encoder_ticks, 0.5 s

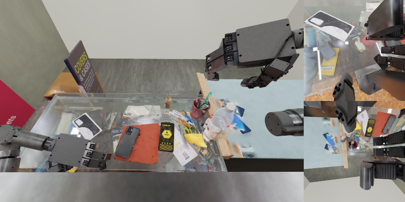R joints -39 82 -98 125 77 -97 151, 385 -253 361, 20 -16 -97, -63 -78 0, 61, tips -59 -57 143, -75 -126 141, -52 -147 140, -6 -90 64. L joints -78 -65 -113 112 -104 -112 -81, 233 282 32, 12 22 -97, 28 -94 -18, 96, tips -61 61 142, -78 164 130, -61 198 127, -11 105 32. Torso joints 274. Base. Head 0 50. Camera 58 -1 632, 64 0 -77, 0 -100 0
1607,2982,929,3469,2927,947,3760,61,-59,-57,143,-75,-126,141,-52,-147,140,-6,-90,64,1162,1310,768,3322,864,776,1126,96,-61,61,142,-78,164,130,-61,198,127,-11,105,32,274,0,0,2048,2048,2615

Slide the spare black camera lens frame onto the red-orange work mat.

1607,2982,929,3469,2927,947,3760,63,-59,-57,142,-75,-126,141,-52,-147,140,-6,-90,64,1044,1361,920,3213,859,741,1182,98,-61,61,142,-78,163,130,-61,199,127,-11,105,32,274,0,0,2048,2048,2615
